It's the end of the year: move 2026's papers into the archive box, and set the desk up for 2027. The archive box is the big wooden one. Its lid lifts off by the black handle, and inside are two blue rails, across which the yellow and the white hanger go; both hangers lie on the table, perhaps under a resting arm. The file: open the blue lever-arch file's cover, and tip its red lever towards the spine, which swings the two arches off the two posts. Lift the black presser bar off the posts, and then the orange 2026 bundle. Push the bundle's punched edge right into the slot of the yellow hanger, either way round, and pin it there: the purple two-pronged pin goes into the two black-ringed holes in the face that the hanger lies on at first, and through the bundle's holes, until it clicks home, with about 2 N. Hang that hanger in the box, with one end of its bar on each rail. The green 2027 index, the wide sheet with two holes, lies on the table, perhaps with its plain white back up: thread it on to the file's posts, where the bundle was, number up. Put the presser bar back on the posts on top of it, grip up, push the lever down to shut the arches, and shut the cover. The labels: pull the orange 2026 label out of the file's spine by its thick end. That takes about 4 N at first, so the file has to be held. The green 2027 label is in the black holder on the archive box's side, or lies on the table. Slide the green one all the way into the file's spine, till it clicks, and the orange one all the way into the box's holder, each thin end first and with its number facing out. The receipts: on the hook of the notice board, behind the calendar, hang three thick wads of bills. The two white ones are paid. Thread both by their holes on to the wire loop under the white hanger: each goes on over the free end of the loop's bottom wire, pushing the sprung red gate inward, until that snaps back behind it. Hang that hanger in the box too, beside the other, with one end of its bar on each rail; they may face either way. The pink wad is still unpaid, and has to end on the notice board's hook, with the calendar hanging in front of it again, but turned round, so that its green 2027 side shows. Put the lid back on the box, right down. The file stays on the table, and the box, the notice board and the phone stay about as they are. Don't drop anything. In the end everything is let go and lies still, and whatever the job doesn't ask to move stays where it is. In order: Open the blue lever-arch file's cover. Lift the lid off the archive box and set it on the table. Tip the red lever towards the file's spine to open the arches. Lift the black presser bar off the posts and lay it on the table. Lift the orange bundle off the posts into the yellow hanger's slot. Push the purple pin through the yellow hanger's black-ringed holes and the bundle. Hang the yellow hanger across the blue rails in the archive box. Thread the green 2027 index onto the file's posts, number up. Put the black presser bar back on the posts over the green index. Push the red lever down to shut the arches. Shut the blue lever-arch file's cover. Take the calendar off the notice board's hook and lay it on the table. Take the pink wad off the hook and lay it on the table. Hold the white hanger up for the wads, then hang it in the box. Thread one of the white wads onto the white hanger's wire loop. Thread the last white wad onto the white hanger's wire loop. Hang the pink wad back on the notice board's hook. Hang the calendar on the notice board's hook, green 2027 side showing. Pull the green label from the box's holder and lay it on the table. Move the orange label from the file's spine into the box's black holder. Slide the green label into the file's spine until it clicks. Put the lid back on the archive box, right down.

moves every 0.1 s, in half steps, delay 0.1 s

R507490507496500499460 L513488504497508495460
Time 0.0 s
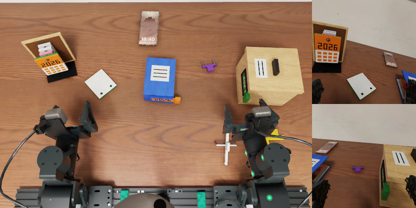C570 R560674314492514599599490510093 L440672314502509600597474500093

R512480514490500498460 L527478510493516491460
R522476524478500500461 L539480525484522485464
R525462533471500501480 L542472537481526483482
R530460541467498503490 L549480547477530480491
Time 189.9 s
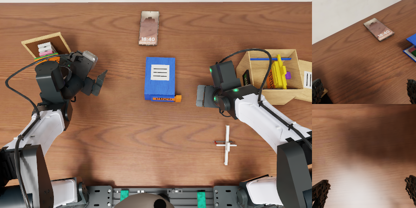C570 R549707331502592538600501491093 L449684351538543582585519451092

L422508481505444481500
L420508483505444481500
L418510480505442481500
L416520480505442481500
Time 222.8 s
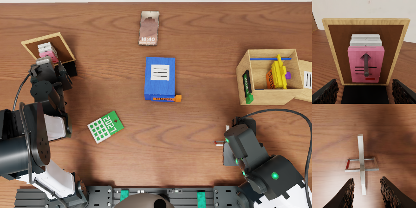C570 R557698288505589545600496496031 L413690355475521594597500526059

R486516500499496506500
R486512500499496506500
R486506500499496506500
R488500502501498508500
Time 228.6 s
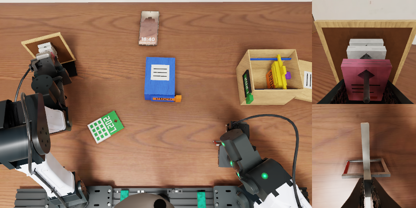C570 R556709289502589546600500497008 L411690360473520594596501527039

L502496502
hold
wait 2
R497478508 L508498489
R495456515504500503493 L513498480502504498490
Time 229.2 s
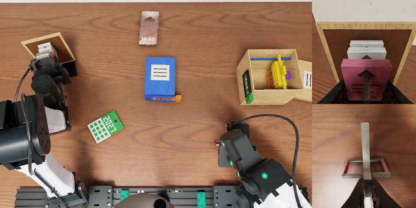C570 R556709289502589546600500497008 L412690360473520594596501528039

R494426523 L515498468
R492402535510498504493 L514502466
R468414549508490503493 L513502470
R446438556508480503493 L510502475
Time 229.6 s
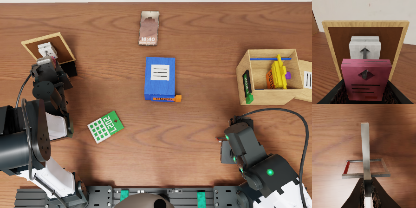C570 R556700291502589545600500495008 L413689355474518595596500527039

R432456558504474503493 L510502477
R438462544505476505493 L507502481
R435460548505476505493 L510502479
R428458553505474505493 L510502475
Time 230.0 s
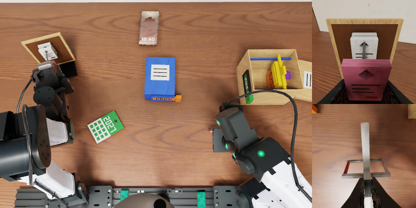C570 R548696298498590544600500505008 L415689351474518595596500527039

R419452564507472505493 L511504471
R433460550505476505493 L506504477
R433458548505476505493 L506504475
R426456553505474505493 L507504471
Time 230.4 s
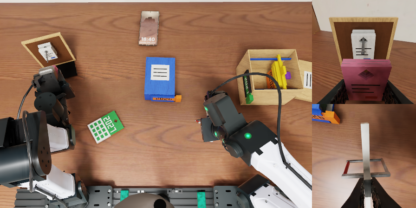C570 R539693306493590542599501515008 L416689347474518595597500526039

R415454561505470507493 L509504467
R427458549507474507493 L508504475
R427460549507472507493 L502504486492502501490
R422458552505472505493 L497504491485506504490
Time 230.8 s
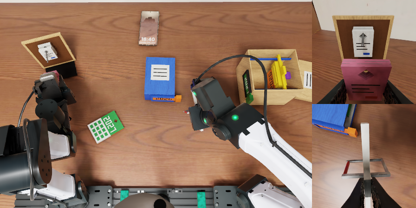C570 R530690314487591540597502526008 L418689343475519595597500526039

R413454561505468505493 L495500495481510507490
R425458546505472507493 L494494501487512508490
R426460544505472507493 L493490503489512508490
R421460546503470505493 L496490501485514508490
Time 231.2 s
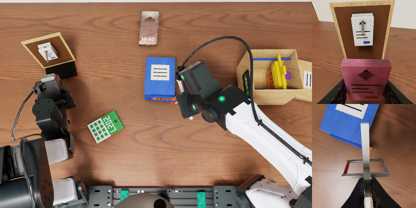C570 R521687322481590538593504537008 L418691340477530593597504523039

R413460550501466504493 L496492497483516507490
R434468534503474505493 L497480508493512507490
R433466536505474507493 L497482508491514507490
R428462541505472507493 L498494502485514508490
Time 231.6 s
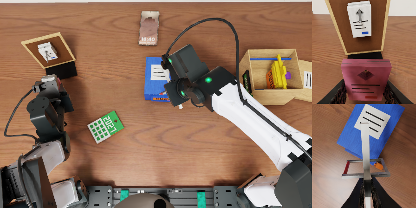C570 R512684329476591535588505548008 L418693337481540590598507517039

R416458555505470507493 L495494495481514507490
R433466538503474505493 L495486503489512506490
R431466535505474505493 L495482505491514507490
R426464541505472507493 L496488501487514506490
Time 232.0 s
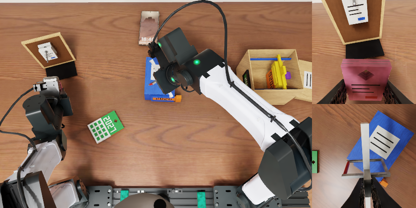C570 R503680337471590532582506557008 L419695334485551585599510512039

R414460553507470509493 L495492495481516507490
R433468536505474507493 L493486503489514506490
R432476533503472507493 L493484503489514506490
R425478538501470504493 L494492497481516507490
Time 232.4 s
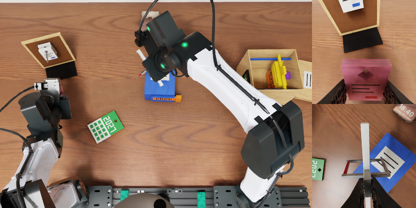C570 R494677345466589530576507565008 L419697331488561579599512505039

R422482542503470507493 L494492497481516507490
R443488523503478507493 L493496495477518506490
R463486504503484505493 L494508489471520505490
R472482495503490505493 L488512484464518508490
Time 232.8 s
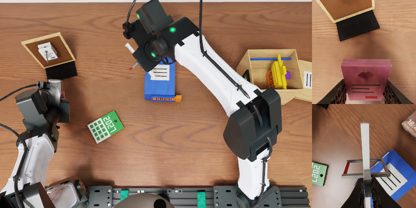C570 R487677351463589525569508572008 L419700327492573568599514496039

R474482498503492505493 L485514483462518512490
R476486496503492505493 L488512484462520512490
R476486496503494505493 L492512487462524512490
R480490497502494502493 L492514485462524512490
